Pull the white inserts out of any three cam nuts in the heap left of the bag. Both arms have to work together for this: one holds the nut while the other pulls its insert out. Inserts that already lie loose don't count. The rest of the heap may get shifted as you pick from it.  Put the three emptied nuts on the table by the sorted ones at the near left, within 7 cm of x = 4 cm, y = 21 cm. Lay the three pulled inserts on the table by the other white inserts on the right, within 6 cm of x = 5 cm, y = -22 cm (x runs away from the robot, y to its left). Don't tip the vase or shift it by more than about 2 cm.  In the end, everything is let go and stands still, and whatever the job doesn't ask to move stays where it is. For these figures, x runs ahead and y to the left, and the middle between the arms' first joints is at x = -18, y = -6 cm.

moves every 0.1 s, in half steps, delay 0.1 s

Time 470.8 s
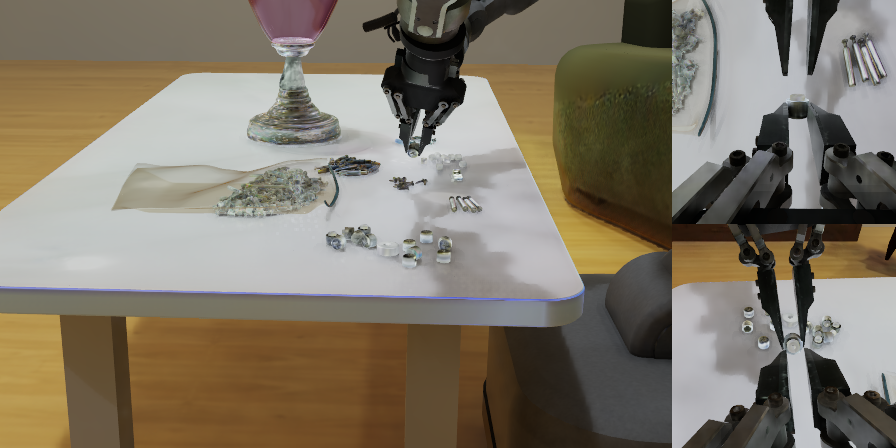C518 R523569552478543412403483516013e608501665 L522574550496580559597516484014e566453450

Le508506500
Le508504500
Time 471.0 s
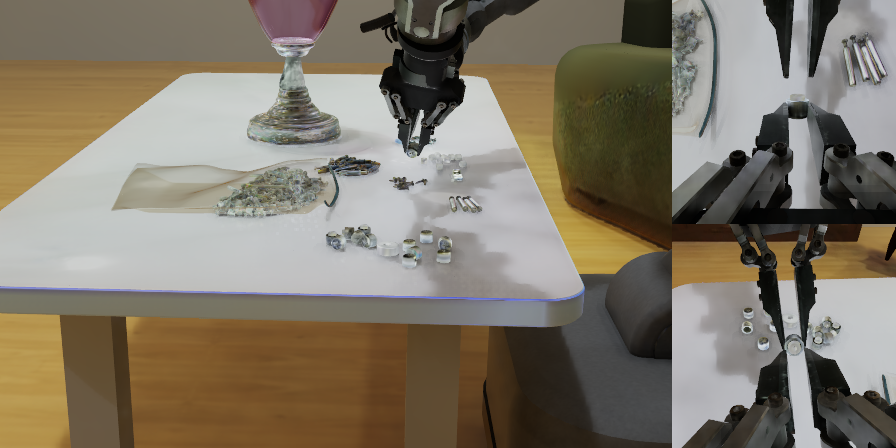C518 R523569552478543412403483516013e608501665 L522574550497580559597516484014e566453450

hold
hold
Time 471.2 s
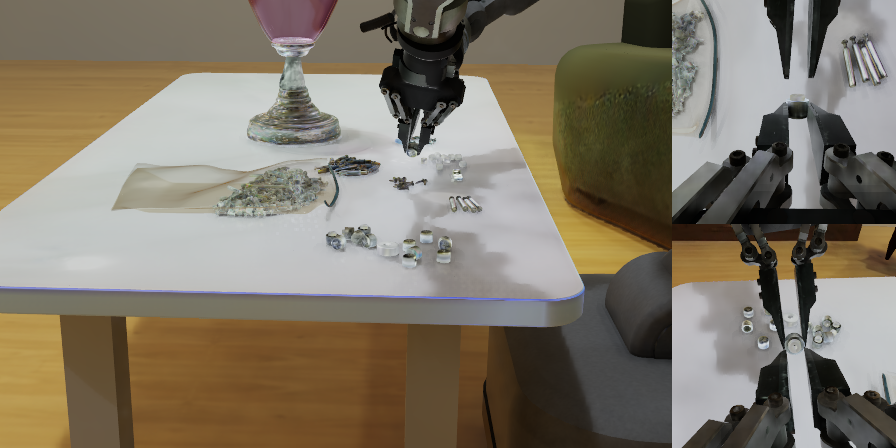C518 R523569552478543412403483516013e608501665 L522574550497580559597516484014e567453450

hold
hold
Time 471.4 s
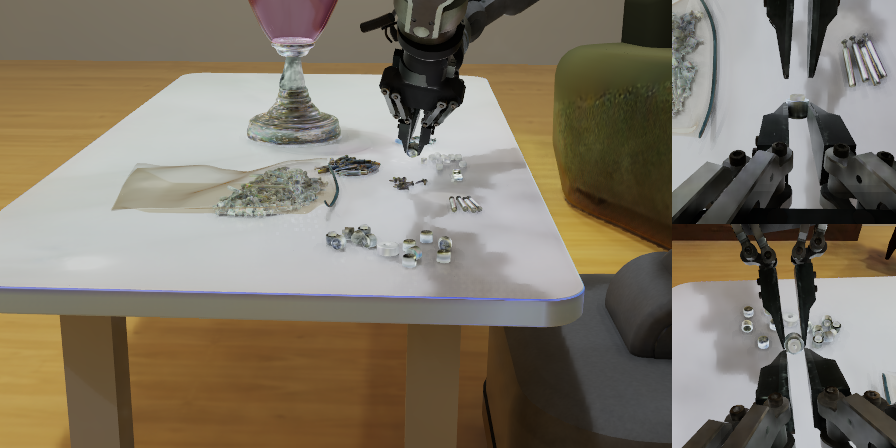C518 R523569552478543412403483516013e608501665 L522574550497580560597516484014e566453450

hold
hold
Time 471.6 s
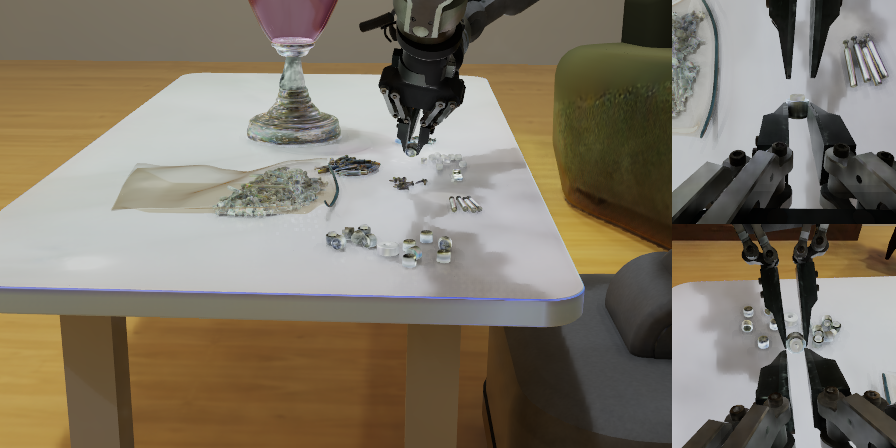C518 R523569552478543412403483516013e608501665 L522573550496580560597516484014e567454450

hold
R498502492
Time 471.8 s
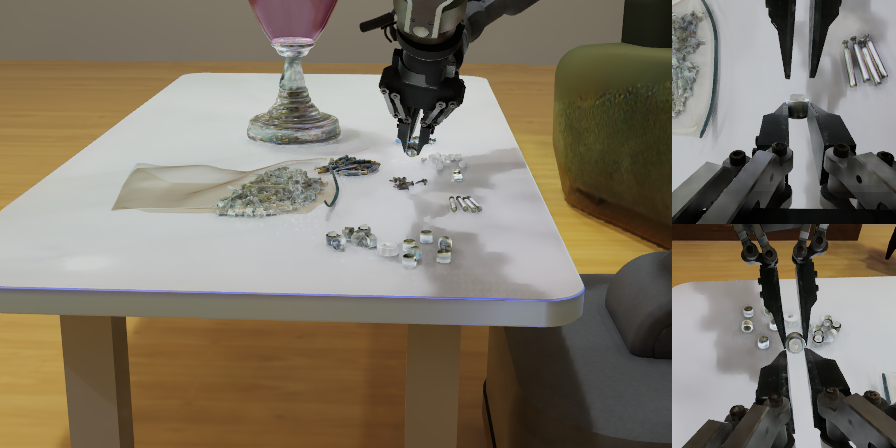C518 R523569552478543412403483516013e608501665 L522574550497580560597516484014e567454450

R496506484
R496504483
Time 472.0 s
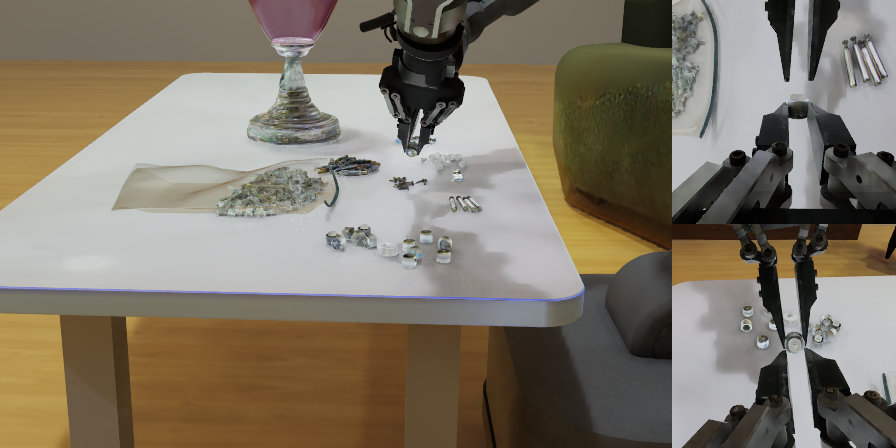C518 R522570551478543413403483516013e608502665 L522574550497580560597516484014e567454450

R497504488
R498502492
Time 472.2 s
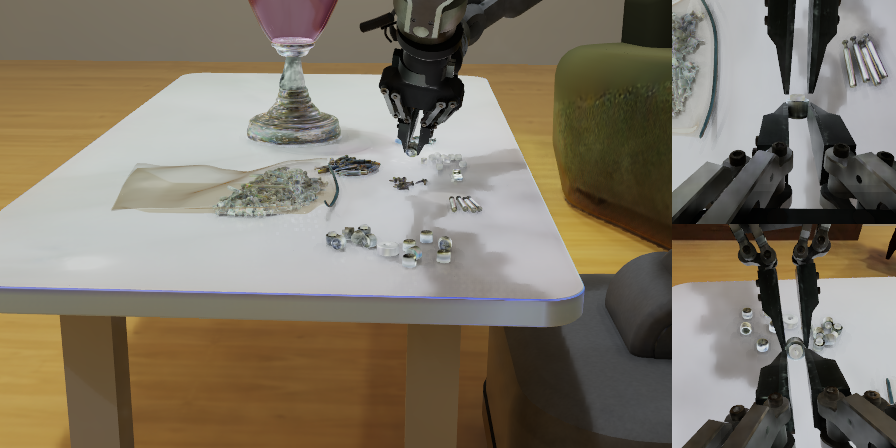C518 R522571550478543413403483516013e607502663 L522574550497580560597516484014e567454450

R499502494
R499500496500500500487
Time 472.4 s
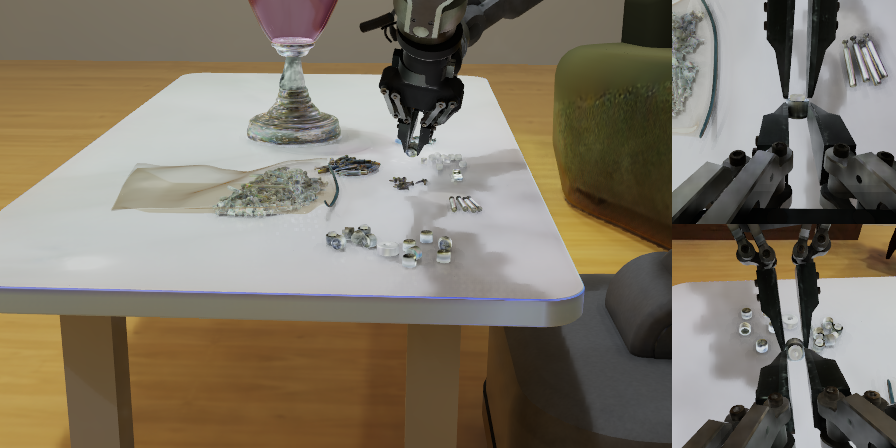C518 R522571549478543413403483516013e607503663 L522574550497580559597516484014e567454450

R500500498500500500487
R500500498500500500493
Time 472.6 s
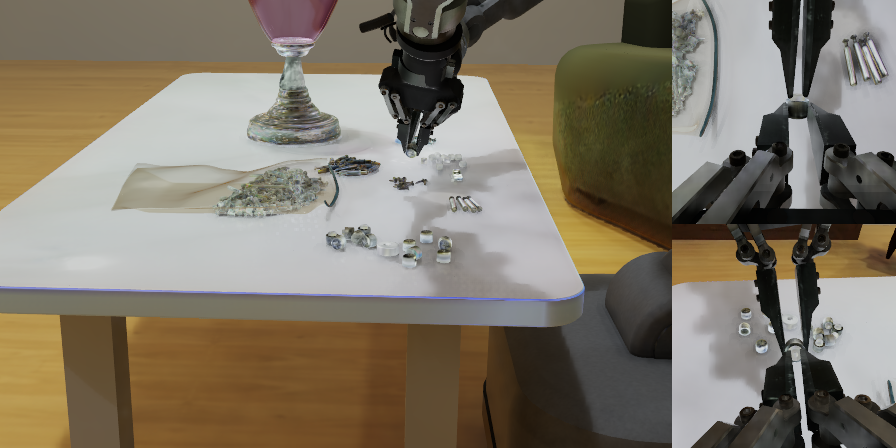C518 R522571549478543413403483516008e607503663 L522574550497580559597516484014e567454450

R500500500500500500493
R500500500500500500494
R501496504
R502494508
R503492514
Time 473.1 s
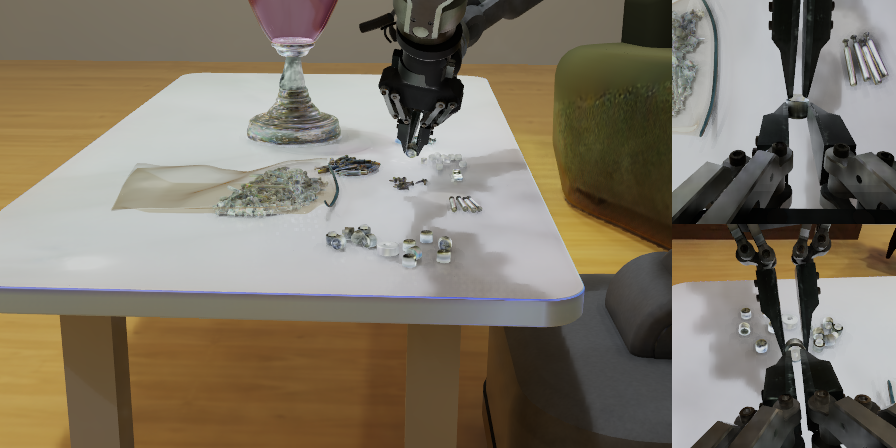C518 R522571549478543413403483516008e607502663 L522574550497580559597516484014e567454450

R505490519
R505490519e501492522
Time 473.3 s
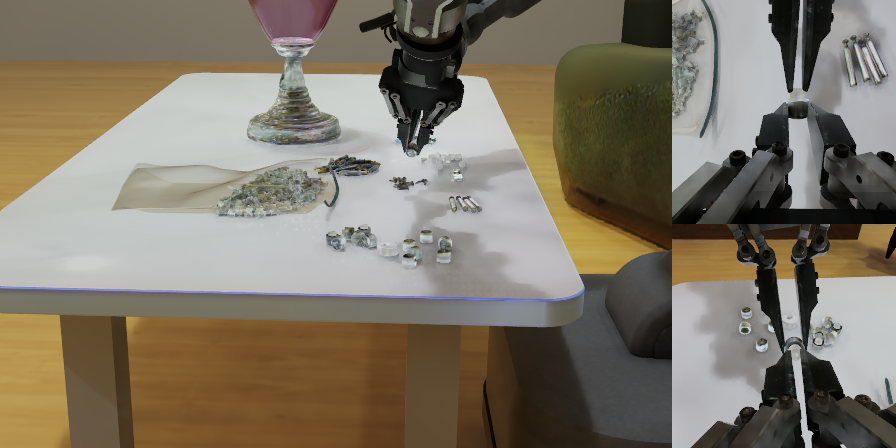C518 R522570551478543413403483517008e607502665 L522574550497580559597516484014e567454450

R506490517
R505494511
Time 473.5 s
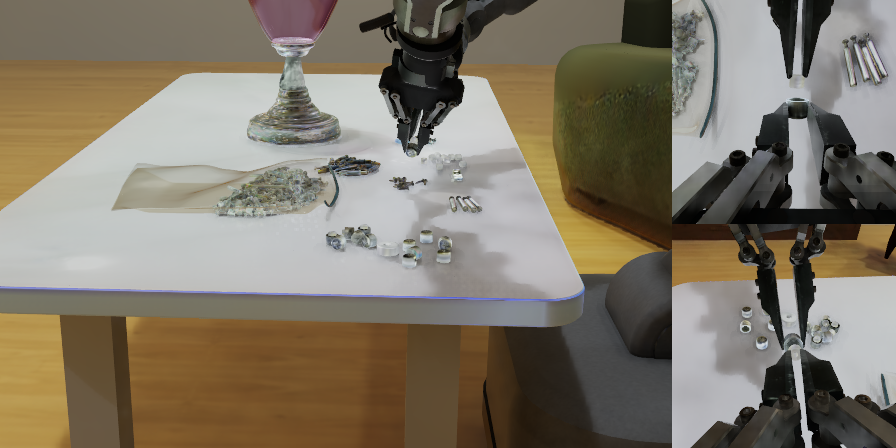C518 R522569552478543413403483517008e608501666 L522574550497580559597516484014e567454450

R503496503
hold
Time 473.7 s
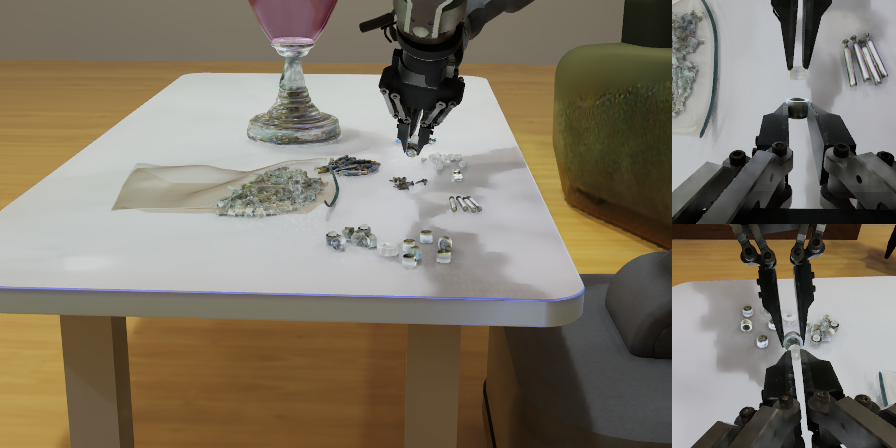C518 R523569553478543413403483516008e608501667 L522574550497580559597516484014e567454450

hold
R504502526506500499494 L507504486492498500490
R506506550514502499494 L512506472485498500490
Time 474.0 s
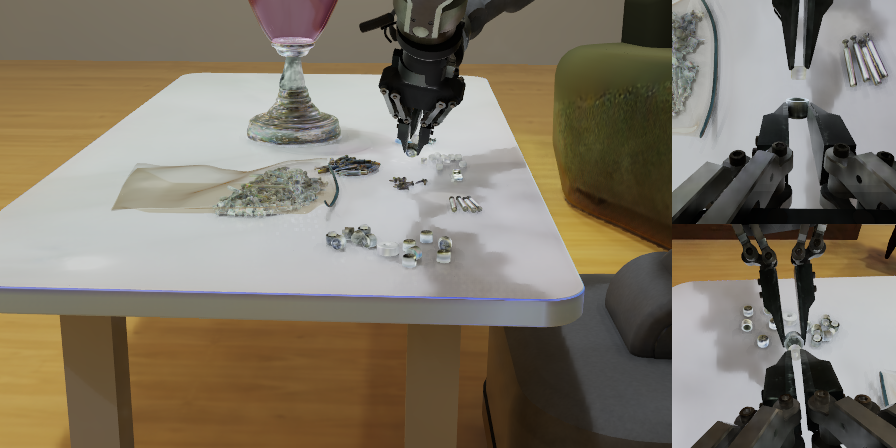C518 R523569554478545413403483516008e608500669 L522574549496582557597516484014e567453450

R510512580526504496494 L521508462481498499490
R515510593532504494493 L524510455477496498490
